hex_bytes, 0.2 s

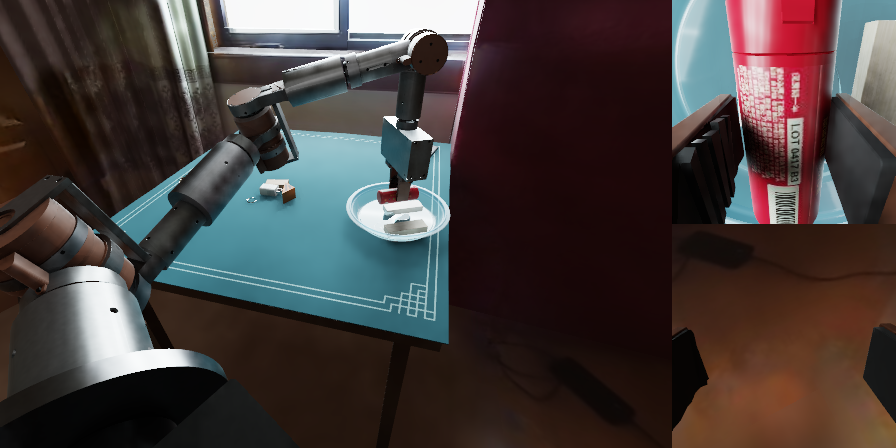R 728 803 60, 48 69 54, 77 -3 -64, 72. L 137 366 622, 0 100 -1, 24 -1 -97, 33. Base. Head 41 37. Camera 439, -1 59 81, 100 1 0

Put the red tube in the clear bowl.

80080080080080080000492B92381C80B811853B158008007FB800800
